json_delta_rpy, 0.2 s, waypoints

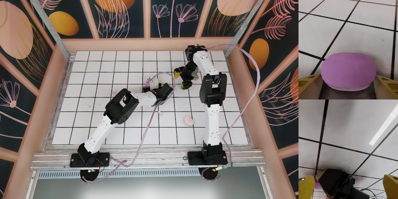R 434 -193 79, -14 36 -92, -94 -34 1, 78. L 453 -18 12, 84 28 -47, 31 -95 -2, 58. Camera -164 1 953, 48 -1 -88, -2 -100 0

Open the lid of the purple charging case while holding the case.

{"right": {"position": {"x": 0.1, "y": 0.0, "z": 0.1}}, "left": {"position": {"x": -0.8, "y": -2.5, "z": 16.3}, "rotation": {"roll": -0.5, "pitch": 0.1, "yaw": -7.7}, "grip": 0.55}}
